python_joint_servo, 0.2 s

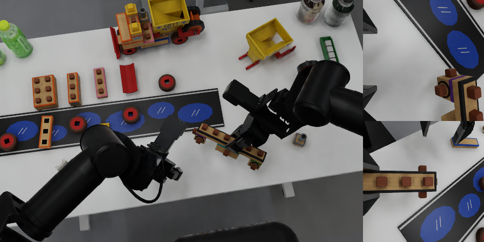R joints -63 -50 81 -102 -77 61 13, 380 -128 113, -5 47 -88, 77 -54 -34, 31. L joints -37 34 -56 -104 94 74 48, 359 61 78, 20 -22 -95, -68 -73 2, 71. Camera 140 51 1113, 30 -5 -95, -16 -99 0
right.servo_j([-1.097, -0.874, 1.421, -1.783, -1.342, 1.063, 0.229])
right.gripper.move(0.031)
left.servo_j([-0.643, 0.586, -0.986, -1.810, 1.638, 1.292, 0.836])
left.gripper.move(0.071)

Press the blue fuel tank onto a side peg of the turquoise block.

right.servo_j([-1.135, -0.825, 1.402, -1.685, -1.387, 1.099, 0.321])
right.gripper.move(0.000)
left.servo_j([-0.682, 0.621, -1.006, -1.736, 1.688, 1.300, 0.827])
left.gripper.move(0.084)
